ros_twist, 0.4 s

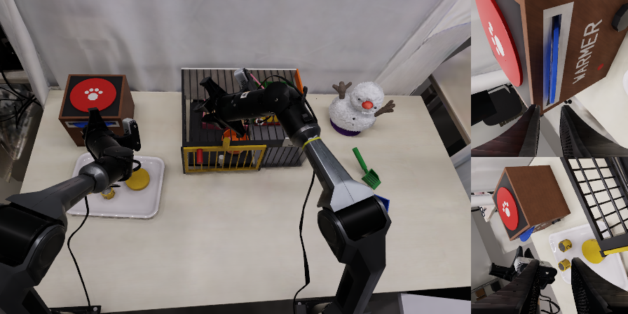R 450 3 277, 31 69 -65, -34 -56 -76, 25. L 462 298 164, 69 54 -49, -57 -3 -82, 16. Camera 3 3 867, 48 -11 -87, -3 -99 10

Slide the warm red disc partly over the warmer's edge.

right_twist: {linear: {x: 0.000, y: 0.000, z: 0.000}, angular: {x: 0.00, y: 0.00, z: 0.00}}
right_gripper: {position: 0.026}
left_twist: {linear: {x: 0.003, y: 0.001, z: 0.000}, angular: {x: -0.01, y: 0.01, z: 0.00}}
left_gripper: {position: 0.017}
